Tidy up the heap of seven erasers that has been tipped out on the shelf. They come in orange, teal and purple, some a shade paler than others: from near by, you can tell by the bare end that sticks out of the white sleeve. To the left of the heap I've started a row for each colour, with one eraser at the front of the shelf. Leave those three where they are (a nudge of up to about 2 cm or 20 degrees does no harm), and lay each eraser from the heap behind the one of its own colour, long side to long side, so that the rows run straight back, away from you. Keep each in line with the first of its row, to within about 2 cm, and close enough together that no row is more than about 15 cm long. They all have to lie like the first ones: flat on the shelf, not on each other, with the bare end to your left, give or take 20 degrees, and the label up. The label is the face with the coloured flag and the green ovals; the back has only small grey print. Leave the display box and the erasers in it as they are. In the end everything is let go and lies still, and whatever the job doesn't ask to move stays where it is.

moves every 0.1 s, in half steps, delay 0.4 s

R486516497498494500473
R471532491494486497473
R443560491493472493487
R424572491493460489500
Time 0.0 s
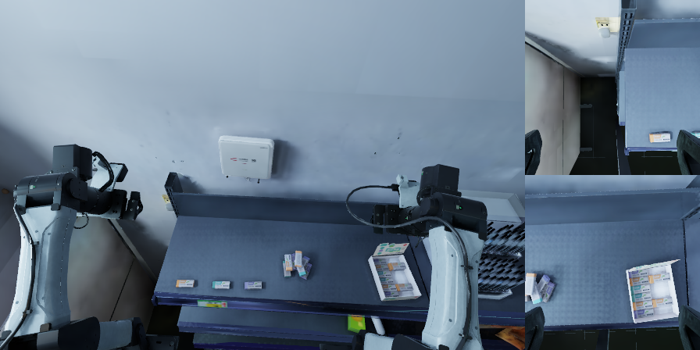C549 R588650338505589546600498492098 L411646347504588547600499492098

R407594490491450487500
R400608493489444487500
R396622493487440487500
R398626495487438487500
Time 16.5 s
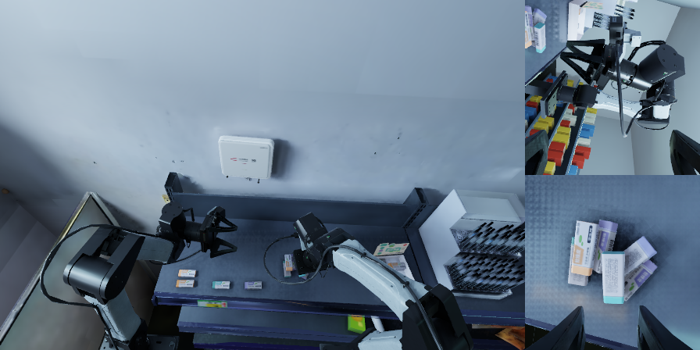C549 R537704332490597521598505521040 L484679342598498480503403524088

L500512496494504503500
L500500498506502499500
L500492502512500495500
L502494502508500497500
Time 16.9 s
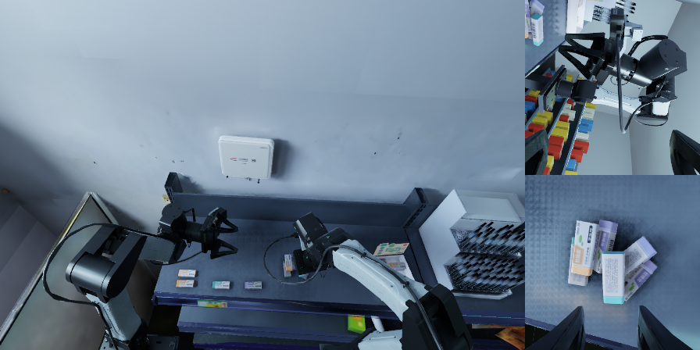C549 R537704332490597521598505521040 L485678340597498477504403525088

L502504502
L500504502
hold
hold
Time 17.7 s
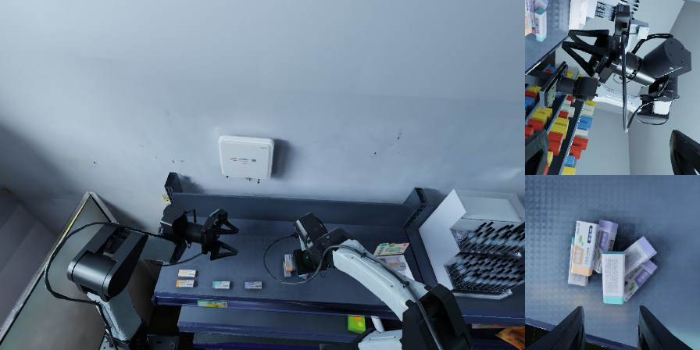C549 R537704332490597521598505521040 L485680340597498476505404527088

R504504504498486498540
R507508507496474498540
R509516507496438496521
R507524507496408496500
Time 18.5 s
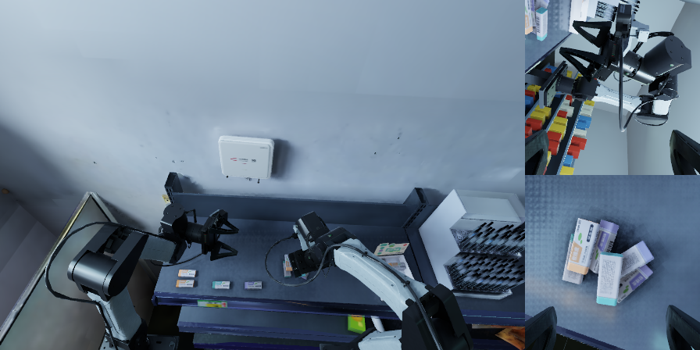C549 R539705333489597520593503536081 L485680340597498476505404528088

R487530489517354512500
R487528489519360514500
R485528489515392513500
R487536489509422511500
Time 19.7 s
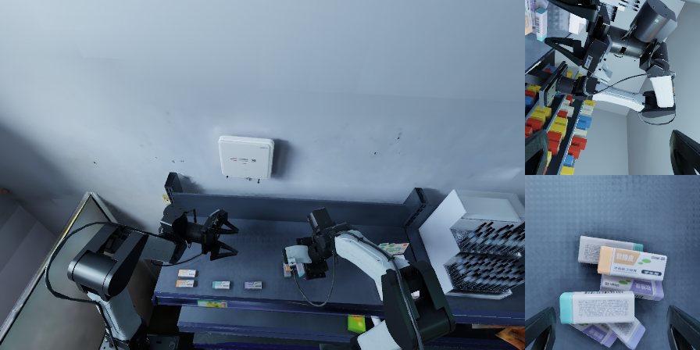C549 R537714336467594510481484597081 L485680340597498476505404528088

R500520482488498503500
R499516484490500503500
R501510488494500503500
R501504494
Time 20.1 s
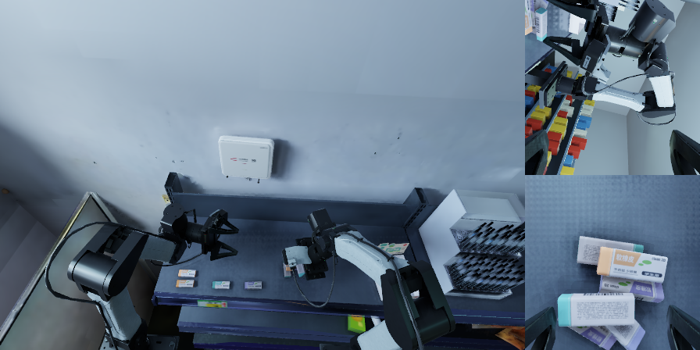C549 R537715336467594510481483597081 L485680340597498476505404528088

hold
hold
hold
hold
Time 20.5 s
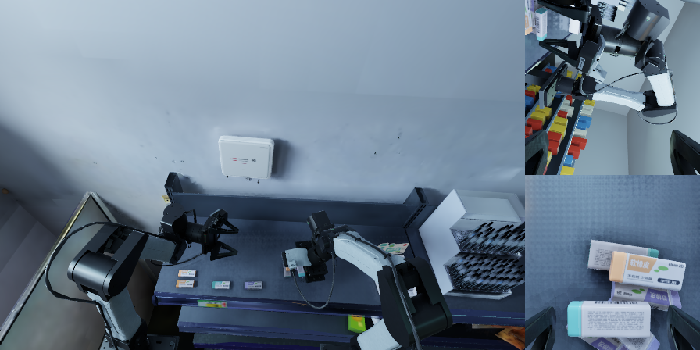C549 R536717334465594505480487597081 L485680340597498476505404528088

R502500500500500498460
R502500500500500498460
R502500500500500498481
R502500502500500498489
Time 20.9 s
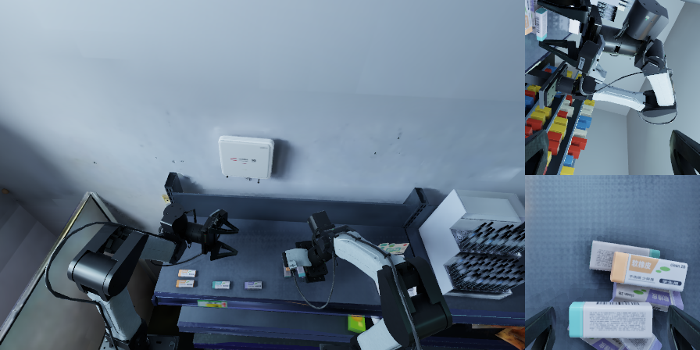C549 R536717334465593505480487597081 L485680340597498476505404528088

R502500502500500498489
R502500502500500500489
R499476508510500503490 L504500500508500499468
R497454512518500506490 L506500501516498497468
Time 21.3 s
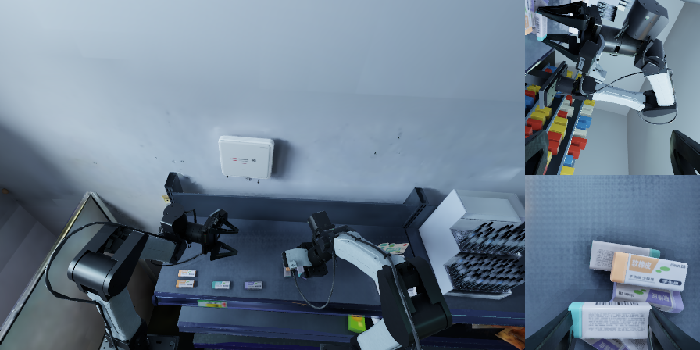C549 R536717334465593505480487597052 L485680340597498476505404528088

R499434512524502506490 L506498501523498494486
R501420512525502508490 L508492501531498493500
R495416516526474524490 L514492501539498489500
R486412523526444543490 L518494500551498487500
R464410521533426555490 L520490500564498484500
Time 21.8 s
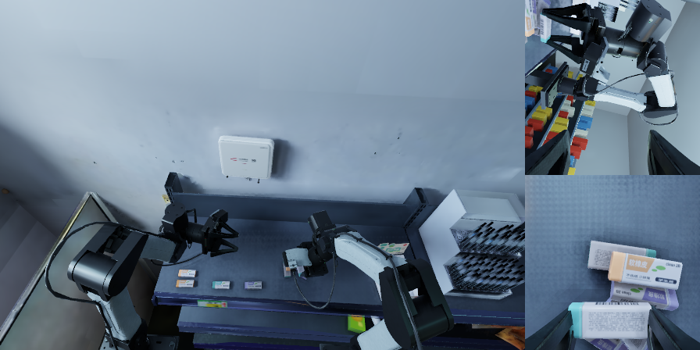C549 R536715335464593508480484597052 L485680340597498475505403525057

R440414515543418562490 L522496502566496484500
R434430500531436559490 L522496504570496482500
R440440497519456554490 L522496502574496481500
R425436489508468569490 L522498502574496481500
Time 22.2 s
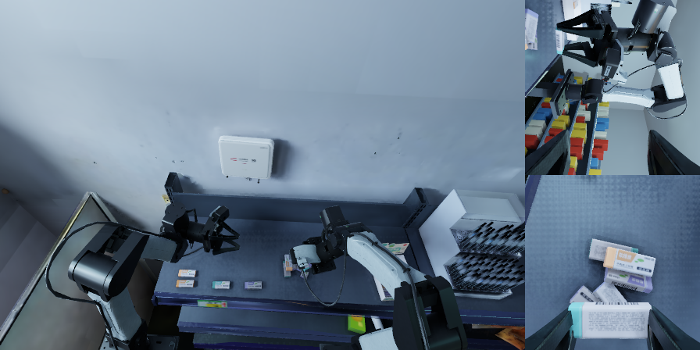C549 R538705335453588510472475593052 L486679339596498474499400505057

R407432480498472586490 L522500502576496481500
R396424479521462600490 L522500502576494481500
R396424471542452608490 L522500502576494481500
R415426460572448591490 L522500502576494481500
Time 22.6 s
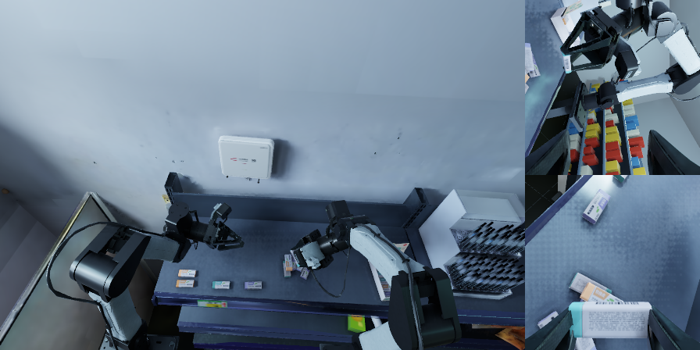C549 R530698335430571501456456579052 L489679339596499473491405472057

R442432455588450574490 L522500502576496481500
R464452459572464551490 L522500502576496481500
R475468466551472535490 L522502502576496481500
R476478472526480526490 L522504502576494481500
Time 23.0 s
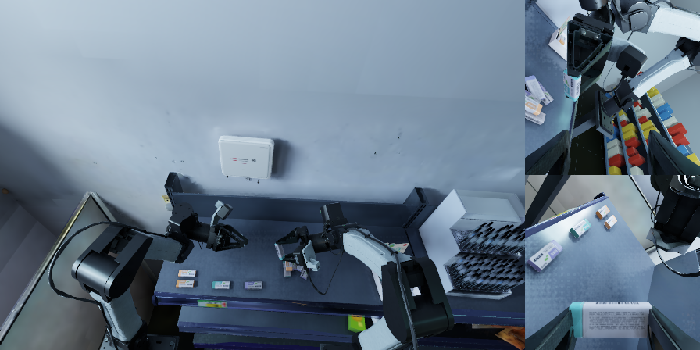C549 R515690337406533498471422555052 L491679339596500473482423439057

R476482478512486523490 L522504502574494481500
R482496474483490511490 L528504499576494481500
R488510479460492498490 L535504495576496481500
R493506485468494497490 L547504492555496487500
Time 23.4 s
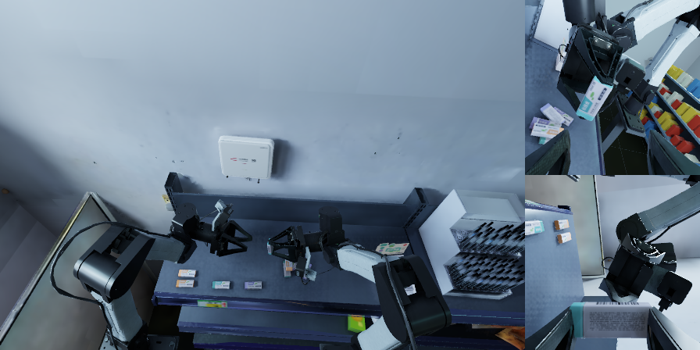C549 R509681336401507492493400500052 L494678338596500472476453415057

R493500489482496498490 L557506491533494493500
R493502489486496499490 L553508493514492497500
R493502489490496499490 L545508496506492501500
R495502491494498499490 L530508503500492502500
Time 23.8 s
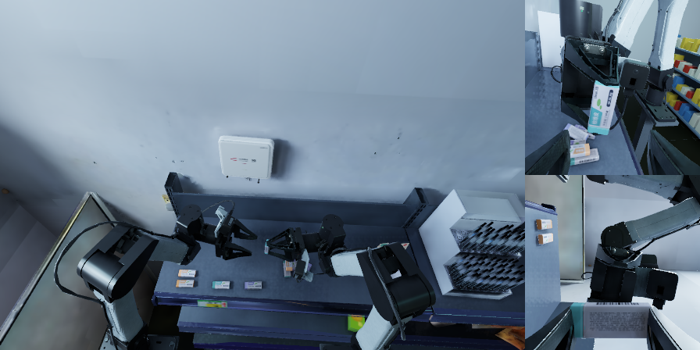C549 R507680335401499488501400494052 L497679337596501472473485405057

R498502496 L522506502500492502500
R498500498 L514508503498494502500
L510506503498494502500
L508506503
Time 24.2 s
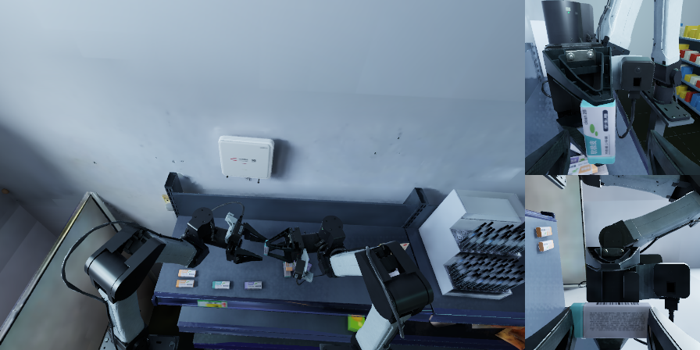C549 R506680334401499487501400500052 L505679334596502472472499404057

L506504503
L506504501
L506504501
L504504500
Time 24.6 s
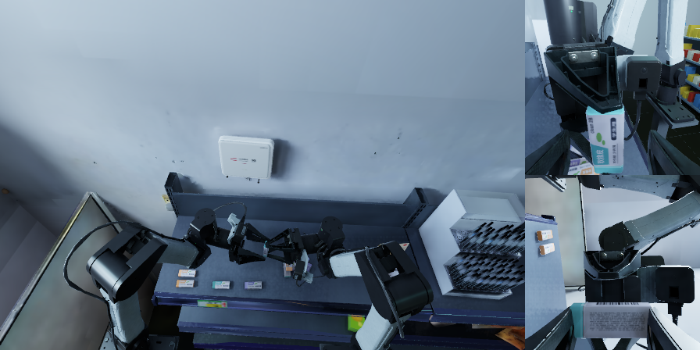C549 R506680333401499486501400502052 L507680334596502473473499404057

L502504500
hold
hold
hold
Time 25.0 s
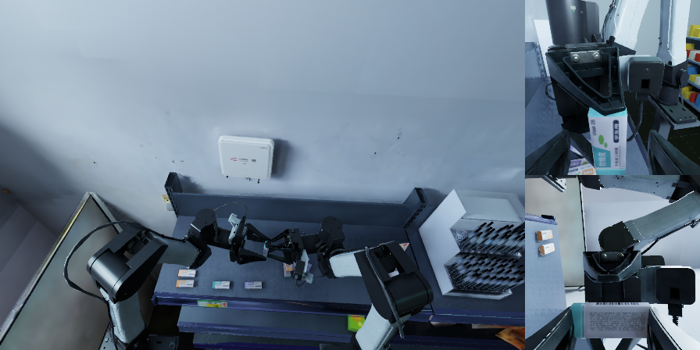C549 R506680333401499486501400502052 L508680335597502474474499403057

hold
L498502498500502500460
L498502498500502500460
L498502498500502500475
